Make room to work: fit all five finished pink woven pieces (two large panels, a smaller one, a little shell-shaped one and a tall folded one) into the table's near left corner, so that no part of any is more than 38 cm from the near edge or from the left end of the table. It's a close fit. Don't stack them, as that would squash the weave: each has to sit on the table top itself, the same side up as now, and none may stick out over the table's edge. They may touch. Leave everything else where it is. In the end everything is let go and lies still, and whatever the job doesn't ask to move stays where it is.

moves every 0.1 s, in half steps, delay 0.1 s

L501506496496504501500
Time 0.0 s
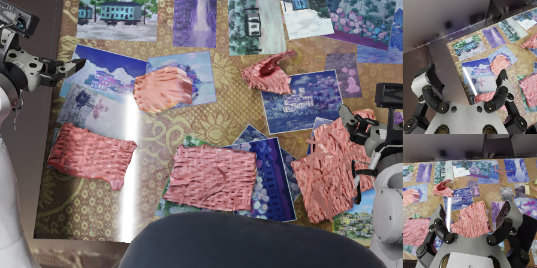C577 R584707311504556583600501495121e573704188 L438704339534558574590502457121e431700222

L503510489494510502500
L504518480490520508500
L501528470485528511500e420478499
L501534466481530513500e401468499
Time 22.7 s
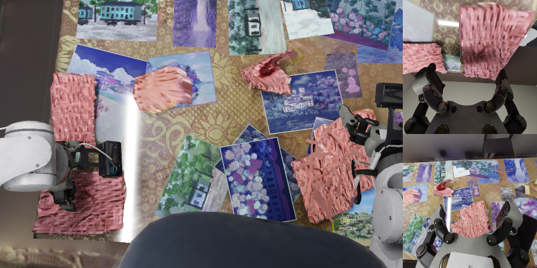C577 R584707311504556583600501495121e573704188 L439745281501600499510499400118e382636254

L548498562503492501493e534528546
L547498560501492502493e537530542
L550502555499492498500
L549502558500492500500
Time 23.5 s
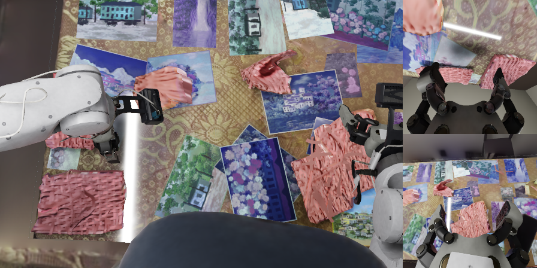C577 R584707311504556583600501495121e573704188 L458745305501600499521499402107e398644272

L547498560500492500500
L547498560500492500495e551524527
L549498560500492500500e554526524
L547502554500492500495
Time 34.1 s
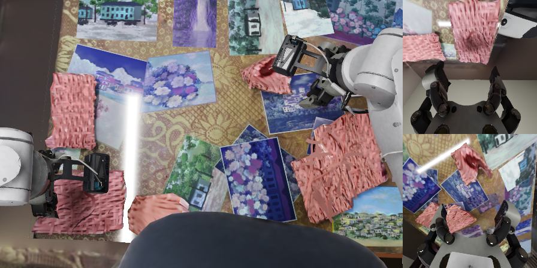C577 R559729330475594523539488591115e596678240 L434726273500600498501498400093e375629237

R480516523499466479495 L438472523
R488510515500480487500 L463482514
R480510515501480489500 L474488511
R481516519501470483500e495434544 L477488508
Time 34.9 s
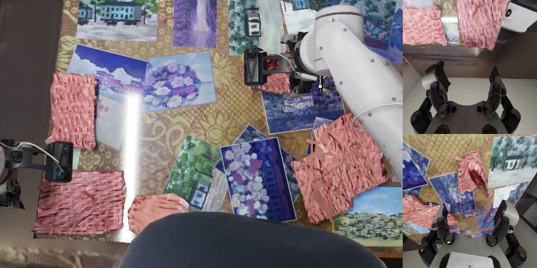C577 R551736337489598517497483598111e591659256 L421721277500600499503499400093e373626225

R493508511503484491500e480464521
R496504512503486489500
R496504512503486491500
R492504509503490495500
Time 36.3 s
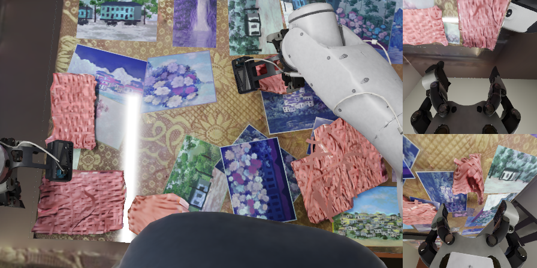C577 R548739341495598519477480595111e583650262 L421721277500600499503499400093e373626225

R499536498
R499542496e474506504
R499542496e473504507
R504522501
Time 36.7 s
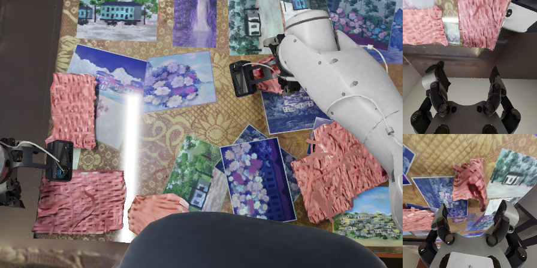C577 R547745341494598519477480595111e580651263 L421721277500600499503499400093e373626225

R503516501
R499520498
R501522497
R499518498
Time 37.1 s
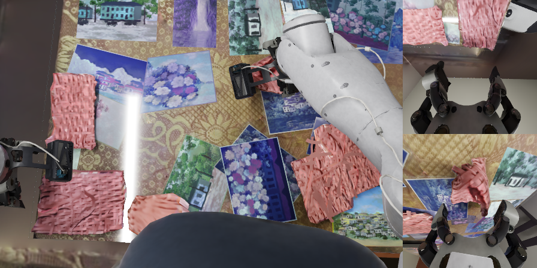C577 R547749341495598519477480595111e577652263 L421721277500600499503499400093e373626225

R500516500e482496504
R499516498500500500484e482496504
R507512502501498496484
R504508501499500498490
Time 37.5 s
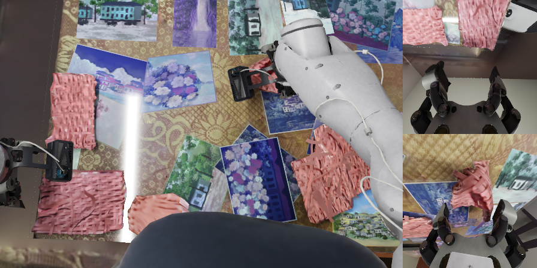C577 R547752341495598519477480595101e575652263 L421721277500600499503499400093e373626225

R502508499498500501484
R501506497498500501485
R501504497499500498490
R501504496
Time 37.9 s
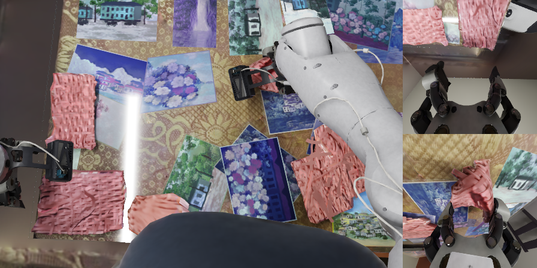C577 R547752341495598519477481595084e574653263 L421721277500600499503499400093e373626225

R501504496
R499504496
R499504498
R501504497
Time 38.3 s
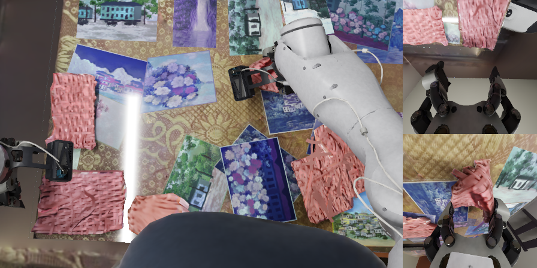C577 R547752341496598519477481595083e573653263 L421721277500600499503499400093e373626225

R501504497
R501502497
R499502498
hold
R499502496
R498502494
R488502483
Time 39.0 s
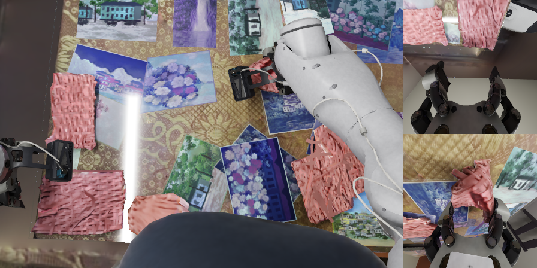C577 R547752341496598519476481595083e574653263 L421721277500600499503499400093e373626225

R479500475
R464500461
R457500453
R451502447499496503500e520480502
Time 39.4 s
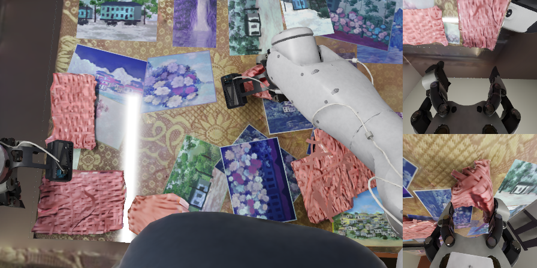C577 R542752336496598519477481595083e577652263 L421721277500600499503499400093e373626225

R450502445e513480502
R454502444
R451502442
R450500443
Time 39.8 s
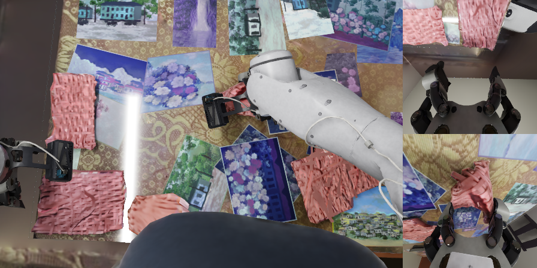C577 R532752326495598519476480595083e580649263 L421721277500600499503499400093e373626225

R450500443498496501500
R450502443
R450502443
R444502440
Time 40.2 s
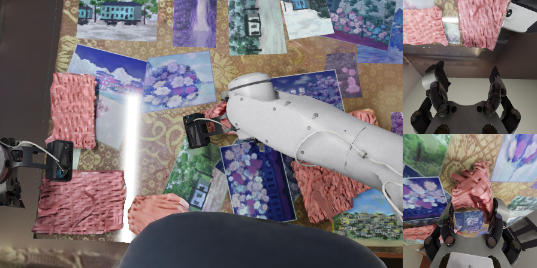C577 R523752316495598519475480595083e580649263 L421721277500600499503499400093e373626225

R444502440e492520496
R446502440498496501500e491524497
R446504440
R467502463
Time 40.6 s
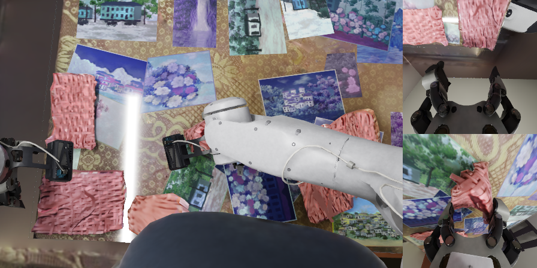C577 R513752305495598519474480595083e578652263 L421721277500600499503499400093e373626225

R470502466
R472502467
R463502459
R479502475
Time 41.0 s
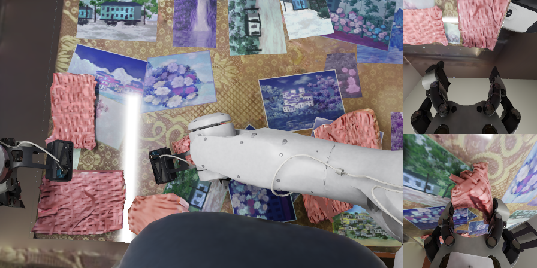C577 R507752299495598519474480595083e576653263 L421721277500600499503499400093e373626225

R483502480
R485502482500498500500
R482502478
R487502481
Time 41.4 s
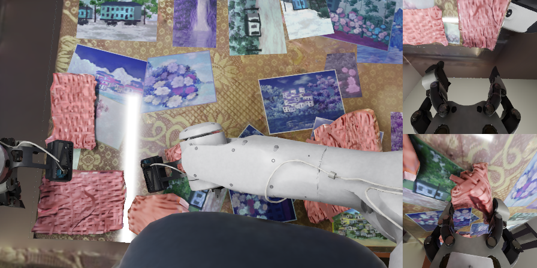C577 R503752295494598519473480594083e574654263 L421721277500600499503499400093e373626225

R489502485
R492502488
R492502488
R491502486
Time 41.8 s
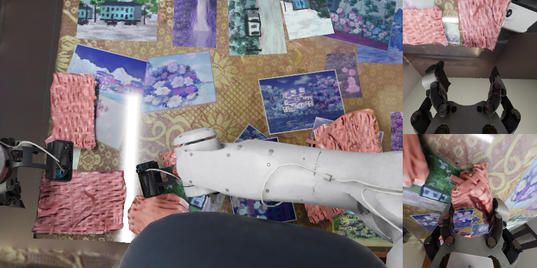C577 R501752293494598519473480594083e573654263 L421721277500600499503499400093e373626225

R491502484
R494502489
R498502494e501510496
R499502496e501510496
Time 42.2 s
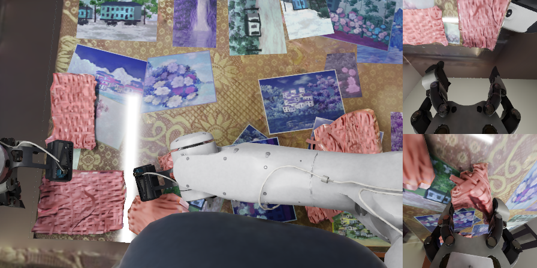C577 R500752291494598519473480594083e572655263 L421721277500600499503499400093e373626225

R501504497
hold
R504502499
R504502499
R504502499
R499502496
R495502491
R492502488499498498500
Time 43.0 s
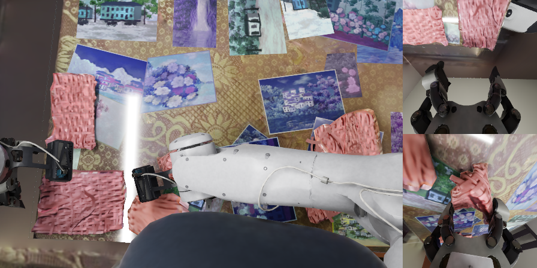C577 R499752291494598519473480594083e572656263 L421721277500600499503499400093e373626225

R491502484
R491502484
R494504487
R494504487
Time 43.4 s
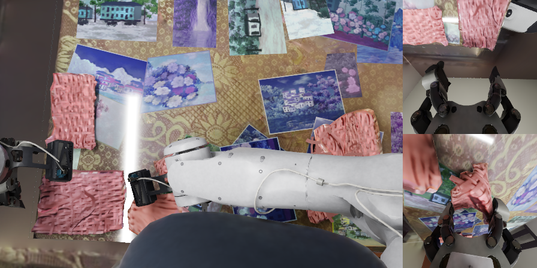C577 R498752289494598519472480594083e571657263 L421721277500600499503499400093e373626225

R496502487
R496502487
R499502492
R501504496
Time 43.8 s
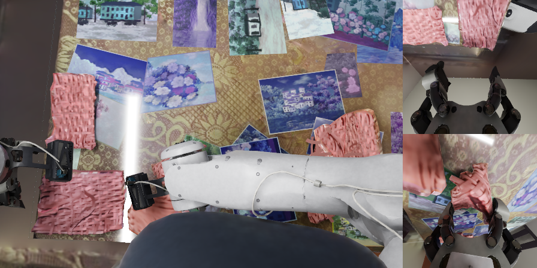C577 R496752287494598519472480594083e570657263 L421721277500600499503499400093e373626225

R501504497
R501502497
R503502497
R503502497
R503502497
R504502499
R504502499
R503502501500498500514
R501502504500498500514
R500496506500500500520
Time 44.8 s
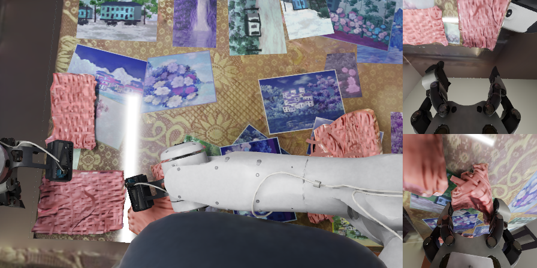C577 R496753287494598518471481594091e570657263 L421721277500600499503499400093e373626225

R499490509502502499512
R500468506502500499507
R497450505
R503436508
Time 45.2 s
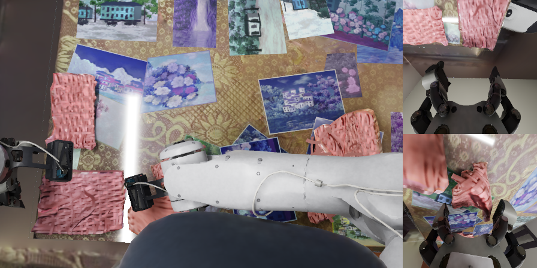C577 R496749287494598518471481594106e571655263 L421721277500600499503499400093e373626225

R507432508501502502500
R526446508499508503500
R543462509497512505500
R564482510496518508500
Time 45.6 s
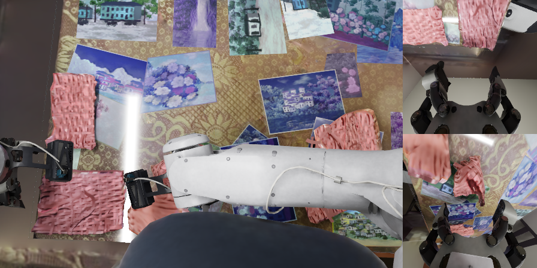C577 R499739287493598517474482595106e577650263 L421721277500600499503499400093e373626225

R573490512496520508500
R579496510494520508500
R577496508494520508500
R581496509496522508505
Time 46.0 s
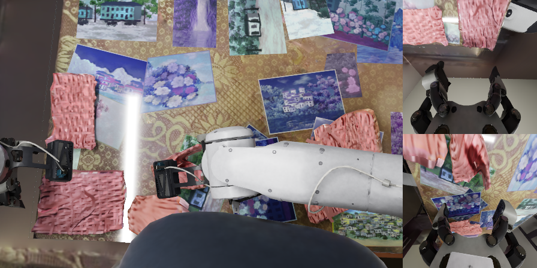C577 R513738288490599514487485598106e591649259 L421721277500600499503499400093e373626225

R579496510497522509505e577508453
R579496510497520509505e575510448
R578498506495520510500
R578498506495522510500
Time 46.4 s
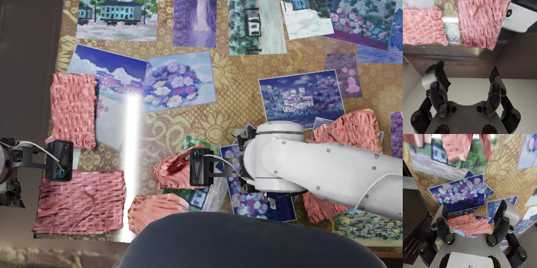C577 R527737289485598512501488599112e605649251 L421721277500600499503499400093e373626225

R580498507497522509500
R580498507499520509500
R580498505497520509500
R580496507497520509500
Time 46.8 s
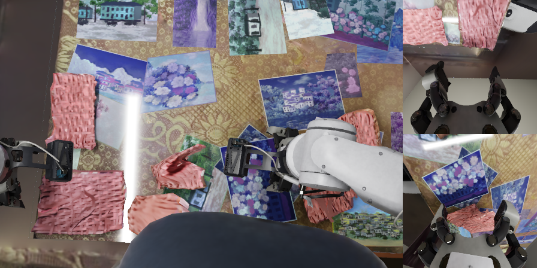C577 R542738289479597512516492598112e616648240 L421721277500600499503499400093e373626225

R581496509499520509500e544502435
R581496509501522510505e541504434
R580500507499522511506
R584500506499520509505
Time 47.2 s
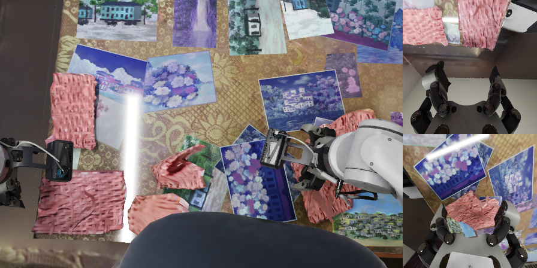C577 R557737290473595513529495596115e625648229 L421721277500600499503499400093e373626225

R583498508501520508500
R580498507501520508500
R570500506501518508500
R552500506500514506500
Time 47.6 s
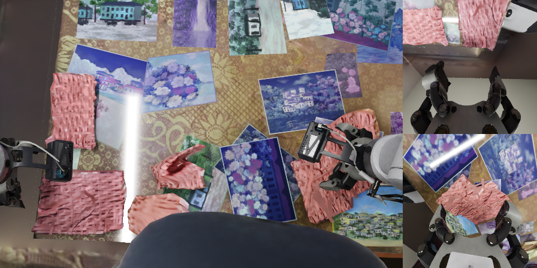C577 R571737291469593517541497591118e629646219 L421721277500600499503499400093e373626225

R539508504499510504500
R533512504501508502500
R528516503501506502500
R522512501
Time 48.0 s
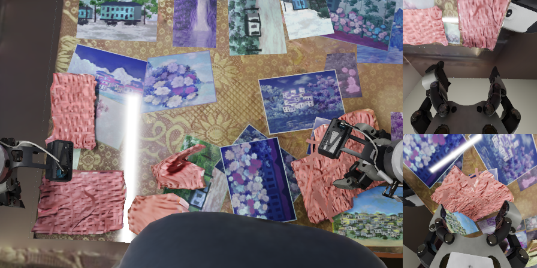C577 R578739291467592519547499588118e631646215 L421721277500600499503499400093e373626225

R515514501
R509514501
R504514501500502500500
R503512503e497514499
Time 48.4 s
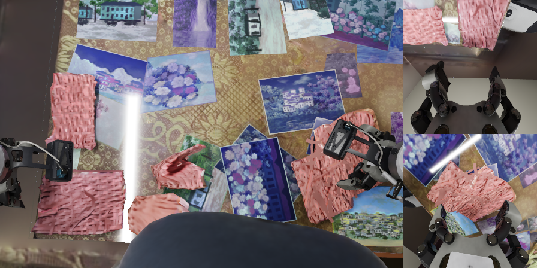C577 R580742291466592519548499588118e631647215 L421721277500600499503499400093e373626225

R505514503
R503512501
R501506502
R501500504
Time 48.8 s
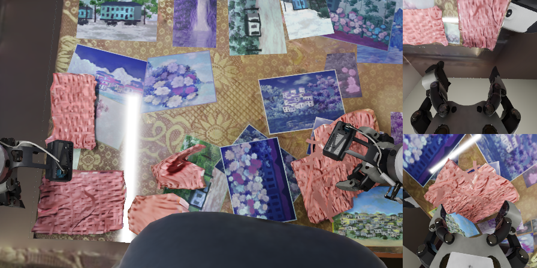C577 R581744291466592519548500587118e630649215 L421721277500600499503499400093e373626225

R501498504
R501498504
R501498504
R501498504
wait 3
R501510502
R501520502
R499534496
R498536494
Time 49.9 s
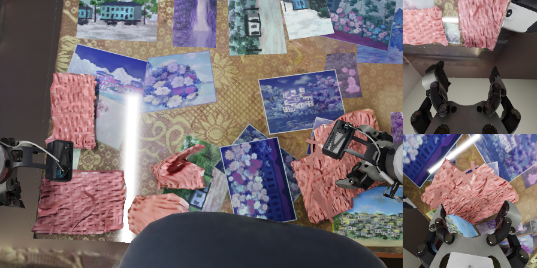C577 R581746292466592520549499587118e630650216 L421721277500600499503499400093e373626225

R498534494
R497526497
R499522496
R499518496
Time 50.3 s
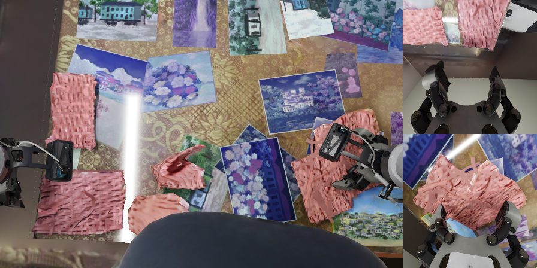C577 R581752292466592520549499587118e629652217 L421721277500600499503499400093e373626225

R499516496
R499516496
R499514496
R499512496
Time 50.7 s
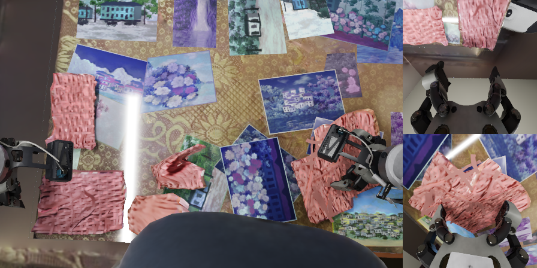C577 R581754292466592520549499587118e628653218 L421721277500600499503499400093e373626225

R498514494
R500512494
R501510491
R501510491
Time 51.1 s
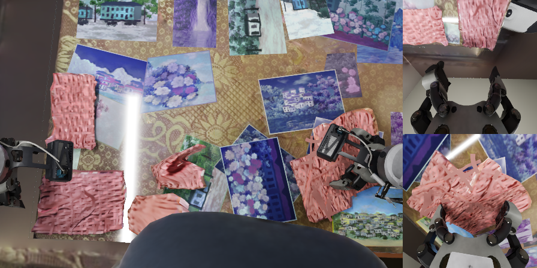C577 R580755293466592521549498587119e628653219 L421721277500600499503499400093e373626225

R501510491
R501510491
R501508491
R501508491
R501510491
R499508492
R498508494
R489508506
R482508516497502499500
R470508531497504499500
R461508540498506501500
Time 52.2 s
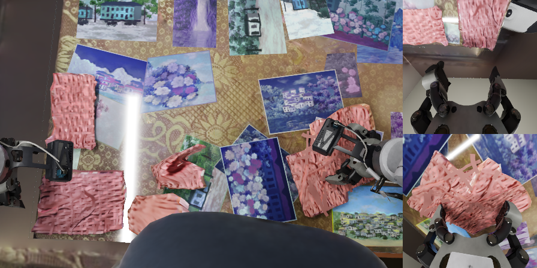C577 R578755296466592521550499587120e626654222 L421721277500600499503499400093e373626225

R452508547498506501500
R451508548497506499500
R449508549
R446510547497504499500
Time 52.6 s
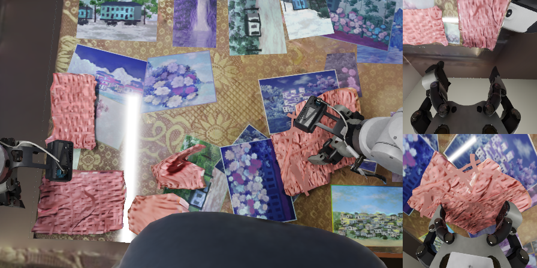C577 R569755307467592522554499584120e620658231 L421721277500600499503499400093e373626225

R446510545498506501500
R443510544498506501500e454528538
R442510540497506499500e451530535
R437510540498506501500
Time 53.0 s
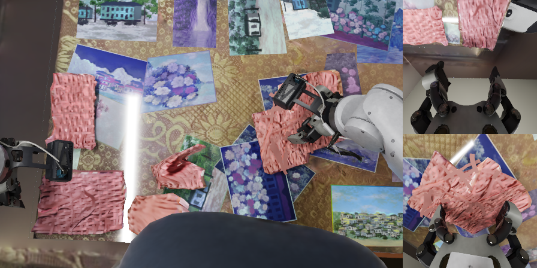C577 R559755318468592524558499582120e612661240 L421721277500600499503499400093e373626225

R436510536498506501500
R435510534497508499500
R432510529497506499500
R429510528498506501500
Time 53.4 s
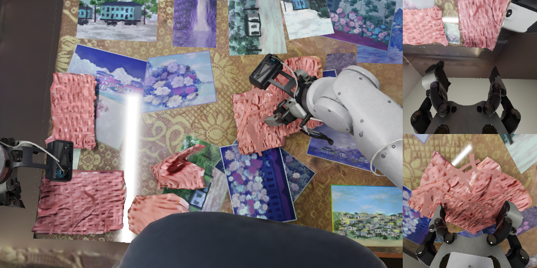C577 R547755327470592526563499578120e601664247 L421721277500600499503499400093e373626225

R430510523498506501500
R428510519498506501500
R424510512497508499500
R423510509497508499500
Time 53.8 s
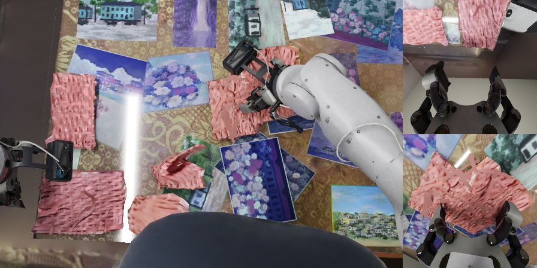C577 R534755334471592528567499574120e589666253 L421721277500600499503499400093e373626225

R420510501496506501500e435522509
R422510499496506501500e437522506
R419512491498508501500
R419512485498506501500
